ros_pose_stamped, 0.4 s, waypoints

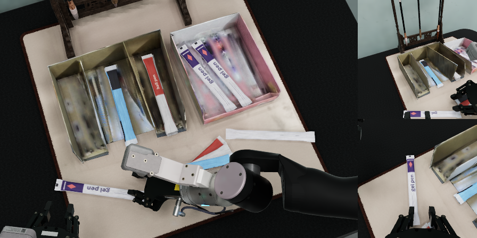R 393 69 49, 36 62 -69, 87 -49 1, 27. L 364 199 147, 82 -34 -47, -38 -92 0, 28. Camera 179 49 1000, 31 -9 -95, -28 -96 0
right_pose: {position: {x: 0.3932, y: 0.0690, z: 0.0489}, orientation: {x: -0.794, y: -0.465, z: -0.341, w: 0.193}}
right_gripper: {position: 0.0273}
left_pose: {position: {x: 0.3636, y: 0.1991, z: 0.1472}, orientation: {x: 0.840, y: -0.166, z: 0.507, w: 0.100}}
left_gripper: {position: 0.0275}

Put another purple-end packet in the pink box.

right_pose: {position: {x: 0.3835, y: 0.0819, z: 0.0442}, orientation: {x: -0.777, y: -0.500, z: -0.322, w: 0.208}}
right_gripper: {position: 0.0279}
left_pose: {position: {x: 0.3637, y: 0.1993, z: 0.1473}, orientation: {x: 0.840, y: -0.166, z: 0.507, w: 0.100}}
left_gripper: {position: 0.0276}
